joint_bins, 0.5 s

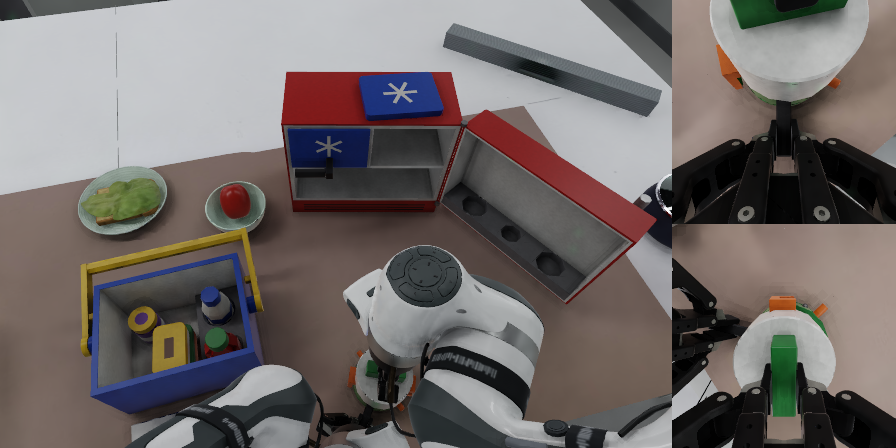R joints 58 -21 -15 -146 -6 127 -18, 299 -117 120, 0 1 -100, 92 -39 0, 21. L joints -43 1 -22 -146 58 167 -79, 242 -69 32, 38 -29 -88, -61 -79 0, 15. Camera 135 9 834, 54 -13 -83, -23 -97 0

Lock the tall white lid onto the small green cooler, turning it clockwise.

128 132 127 124 128 136 128 1 128 128 128 128 128 128 128 0
